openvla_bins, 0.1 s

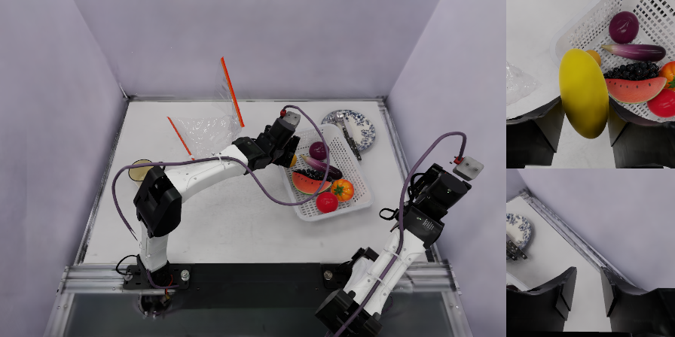R 499 50 779, 66 -39 64, 71 60 -37, 34. L 90 -51 927, 38 -25 89, 88 38 -27, 56. Camera 944, -1 -52 -86

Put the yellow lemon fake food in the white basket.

128 128 128 128 128 128 103 139 124 132 132 130 129 46
